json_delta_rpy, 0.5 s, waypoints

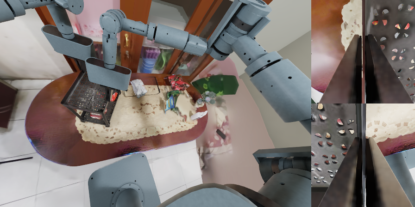R 594 -33 289, -24 13 -96, -49 -87 0, 2. L 778 53 289, 0 0 -100, -49 -87 0, 2. Base. Head -27 68. Camera 340 -22 784, 30 -40 -86, -34 -89 29

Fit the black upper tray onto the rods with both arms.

{"right": {"position": {"x": 1.4, "y": 0.4, "z": -4.2}, "rotation": {"roll": 0.1, "pitch": -0.1, "yaw": 0.2}, "grip": 0.00}, "left": {"position": {"x": 1.1, "y": 1.0, "z": -3.4}, "rotation": {"roll": 0.1, "pitch": -0.1, "yaw": 0.2}, "grip": 0.00}, "head": {"pan": 0.0, "tilt": -0.1}}
